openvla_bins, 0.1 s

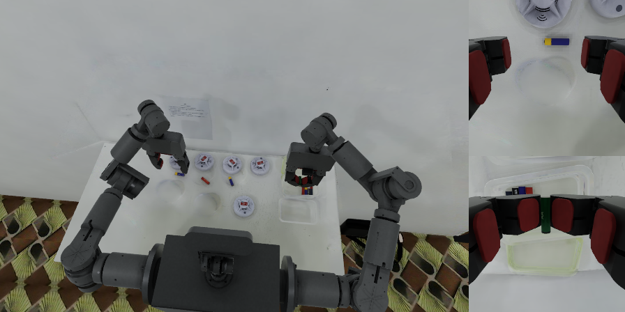R 297 126 1322, -2 53 85, -99 -14 6, 2. L -293 51 1356, 0 47 88, 97 20 -10, 106. Camera 1271, 1 -53 -85

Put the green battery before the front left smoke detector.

128 127 128 128 128 128 0 128 128 128 128 128 128 255
